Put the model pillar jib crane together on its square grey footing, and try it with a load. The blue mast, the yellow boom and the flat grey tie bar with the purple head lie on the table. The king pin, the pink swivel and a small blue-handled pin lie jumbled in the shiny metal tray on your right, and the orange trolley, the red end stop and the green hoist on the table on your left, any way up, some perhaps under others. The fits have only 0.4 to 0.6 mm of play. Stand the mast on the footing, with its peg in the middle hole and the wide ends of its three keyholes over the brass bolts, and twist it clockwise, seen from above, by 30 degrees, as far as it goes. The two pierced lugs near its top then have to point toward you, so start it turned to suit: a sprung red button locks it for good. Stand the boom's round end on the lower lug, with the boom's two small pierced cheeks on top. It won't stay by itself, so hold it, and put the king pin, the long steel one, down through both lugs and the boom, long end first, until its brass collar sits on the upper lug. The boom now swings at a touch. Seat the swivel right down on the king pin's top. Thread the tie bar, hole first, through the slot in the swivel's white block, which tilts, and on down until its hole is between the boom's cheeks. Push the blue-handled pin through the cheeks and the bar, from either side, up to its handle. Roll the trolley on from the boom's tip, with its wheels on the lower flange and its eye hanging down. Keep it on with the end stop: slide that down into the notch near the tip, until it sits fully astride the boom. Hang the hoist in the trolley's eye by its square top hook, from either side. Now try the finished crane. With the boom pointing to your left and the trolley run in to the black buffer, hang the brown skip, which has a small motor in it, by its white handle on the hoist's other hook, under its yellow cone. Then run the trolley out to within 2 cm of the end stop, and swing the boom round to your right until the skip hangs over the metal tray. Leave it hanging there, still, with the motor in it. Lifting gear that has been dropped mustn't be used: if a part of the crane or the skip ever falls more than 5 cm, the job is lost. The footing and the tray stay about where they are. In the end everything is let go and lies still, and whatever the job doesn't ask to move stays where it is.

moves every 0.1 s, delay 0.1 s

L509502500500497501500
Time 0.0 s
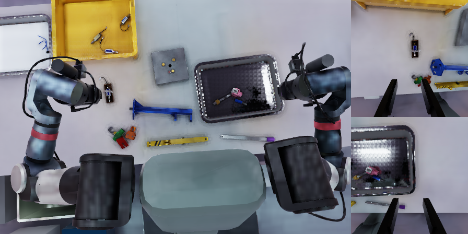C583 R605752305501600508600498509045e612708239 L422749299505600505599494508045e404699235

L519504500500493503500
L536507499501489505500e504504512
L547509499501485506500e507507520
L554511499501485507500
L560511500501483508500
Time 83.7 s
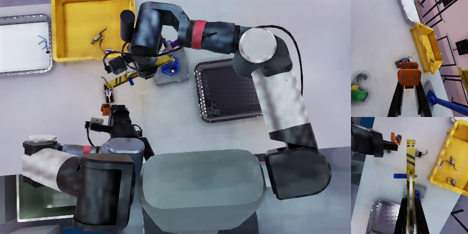C583 R470726321481598492458499591009e544657308 L439755293459553574541438567018e405699246

L486481517507516540490e505511481
L485483513506511540490
L485483514505509540490
L488484513505507535490
L489486511505506530490
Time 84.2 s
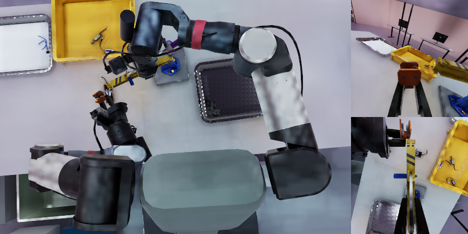C583 R470726321481598492458499591009e544657308 L432745302455508589588485545018e408703241

L497490509503504520490e503504491
L504494509502502513490e505506490
L506498506501501505490
L506499504
L504499502e504504487
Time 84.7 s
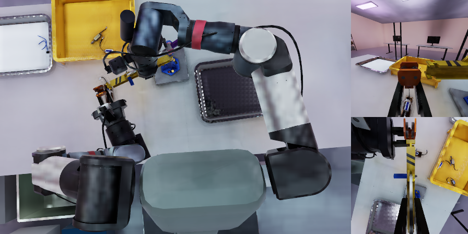C583 R470726321481598492458499591009e544657308 L433743305458499591591499542018e410705239

L504499502e504505483
hold
hold
hold
hold
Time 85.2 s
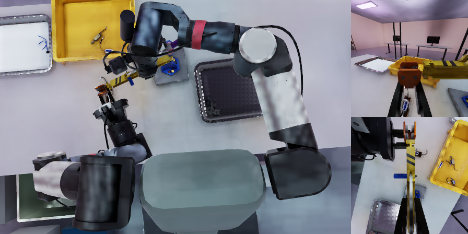C583 R470726321481598492458499591009e544657308 L434743306458499591591498542018e411706234

L499499502
L499499503
L500499502
L501499502e504503483
Le504503483
L498501497
hold
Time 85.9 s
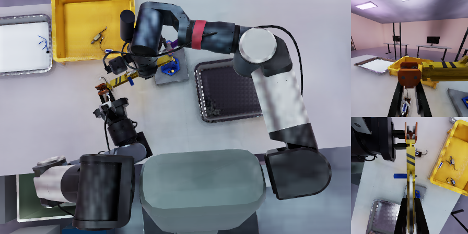C583 R470726321481598492458499591009e544657308 L434743307458499591591498542018e412707231

hold
hold
hold
hold
hold
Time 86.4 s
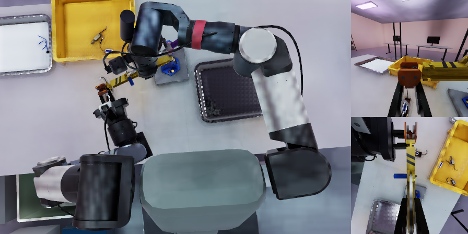C583 R470726321481598492458499591009e544657308 L435742307458499591591498542018e412707230

hold
L501499501
L502499502
L502499502
L503500501e506504487
L503500501e508505484
L501502499
L502501501
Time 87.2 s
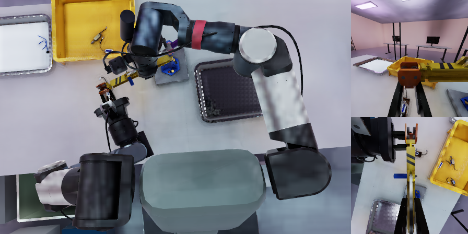C583 R470726321481598492458499591009e544657308 L435742307458498591591498542018e414708227

L503501501
L505500502e507505493
L507500503e509506492
L507501502
L508501503
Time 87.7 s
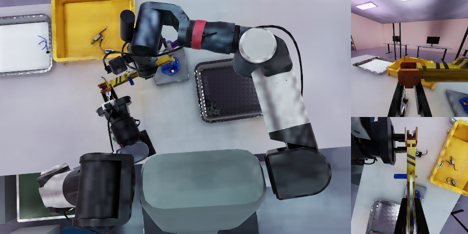C583 R470726321481598492458499591009e544657308 L437742308457498590590498543018e416709225

L506501503
L502501501
hold
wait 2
L509500504
L517500507
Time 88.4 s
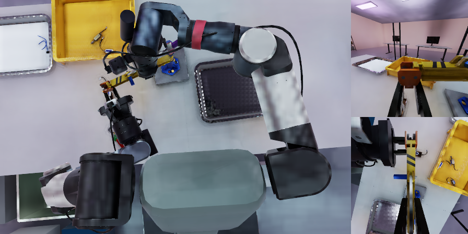C583 R470726321481598492458499591009e544657308 L441742310458499591591498542018e419712226

L521499509
L521500510
L518500509
L516499507e516509499
L509499504e510505496
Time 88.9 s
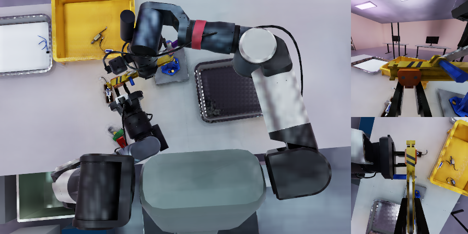C583 R470726321481598492458499591009e544657308 L450742314458498591591498542018e424715228

hold
hold
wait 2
L499501500500500501514
L500501500500500501511
L500500500500500500508
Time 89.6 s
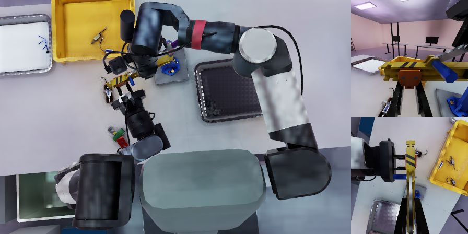C583 R470726321481598492458499591009e544657308 L450742314458498591591498542028e426716227

hold
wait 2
L504500490
L509501481
L503503476499498494500
L495504475499496487500
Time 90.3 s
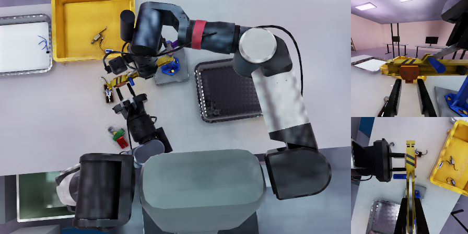C583 R470726321481598492458499591009e544657308 L451742307456501590590493544028e424714222

L477507477500494477500
L463510479500492469500e478480474
L453511479500491464500e468470473
L449512477500490460500
L451511477499488461500
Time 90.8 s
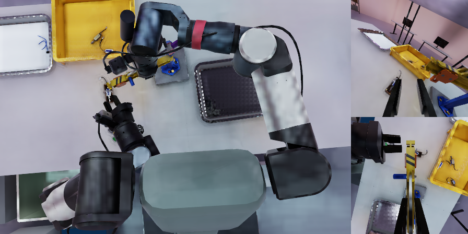C583 R470726321481598492458499591009e544657308 L433748297452528583564446555028e415704213

L454509477499487461500
L462510477500484462504
L467510478499481464500
L478510479498477466505
L484509480497475468500
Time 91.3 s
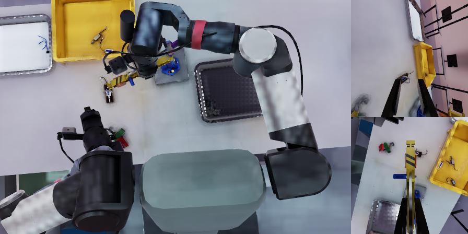C583 R470726321481598492458499591009e544657308 L415755284459565565486426565033e399680209

L492510481497473468505
L494510482496472469500
L502509483496470471500
L507509483495469474500e503498491
L517510484494466476505e510518489
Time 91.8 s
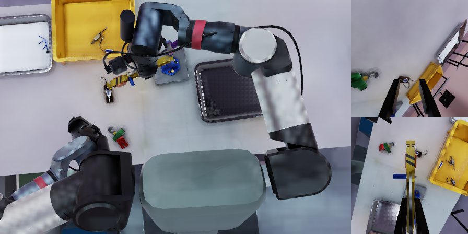C583 R470726321481598492458499591009e544657308 L415760275471587541425453547037e397675209

L523510484492463478505
L533510488491462481500
L538510490491462484500
L542510491491464484500e533555502
L540510490490465485500e538551501
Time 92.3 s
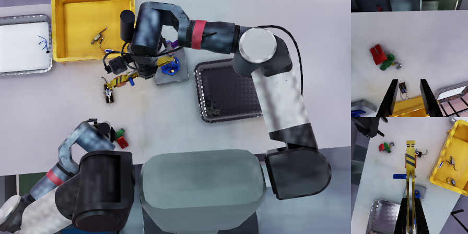C583 R470726321481598492458499591009e544657308 L433766266487599505402488482041e407692208

L534508492492470488500
L528507494493476490500
L519505495495484493500
L512503498497490496500e522516497
L505501498498495498500e516511497
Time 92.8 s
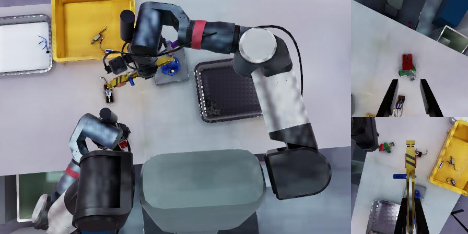C583 R470726321481598492458499591009e544657308 L443769263500600494412497453041e418705207

L503501500
hold
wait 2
L500508499501501499500
L500516498502502498500
L500517496
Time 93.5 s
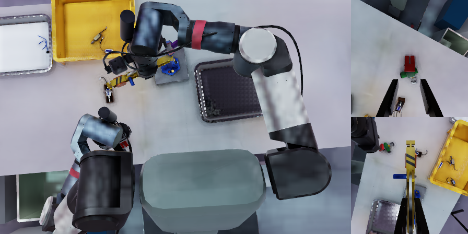C583 R470726321481598492458499591009e544657308 L444772263502600496412500453041e421707206

L500515497e510504494
L500512499e512505496
L501510499
L500509499
L501509499
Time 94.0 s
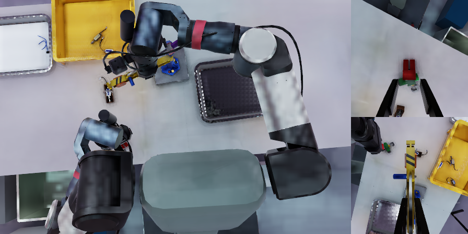C583 R470726321481598492458499591009e544657308 L443778263503600495412500453041e424708204

L501508499
L501508499
L500505500500500500460
L500501500500500500460e505502498
L501500501500500499471e505502498
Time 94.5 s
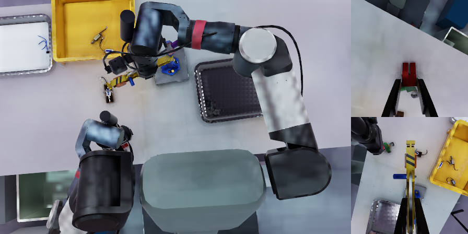C583 R470726321481598492458499591009e544657308 L444781262503600495412500453030e425708204

L501500500500500499471
L500500499500500500471
hold
hold
hold
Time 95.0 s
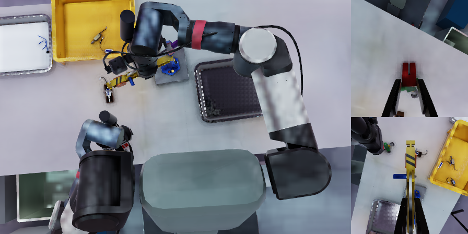C583 R470726321481598492458499591009e544657308 L444780262503600495412501453030e425708204

hold
L500489500
L500479501
L499463508503507497490
L498451514506513494490
L496444521509519492490
L496442524511523491490
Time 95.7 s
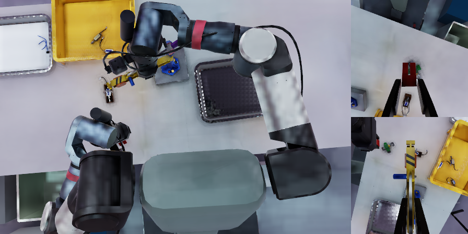C583 R470726321481598492458499591009e544657308 L445761267513599501406512469030e418703206

L495441528513525491490e457468517
L496441528514526490490e457463519
L494443532518529491490
L495446537521530490490
L496453540525531490490
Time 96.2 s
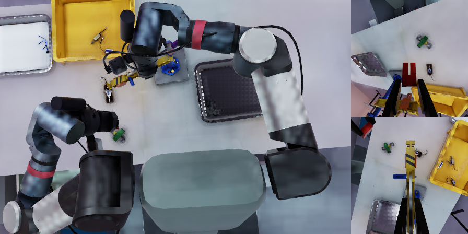C583 R470726321481598492458499591009e544657308 L445731282537592515409532527030e404693213

L496459541528531490490e491494515
L496471540529529491490e497503513
L496481540531527492490
L499490535528523493490
L500496530524519494490
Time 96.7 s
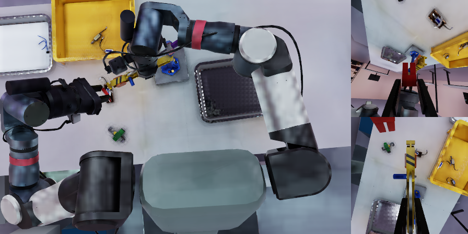C583 R470726321481598492458499591009e544657308 L443718303565569533448509585030e403695221

L500500522518513495490
L500503516512508496490
L500505508506504498490
L501506503
L500505501
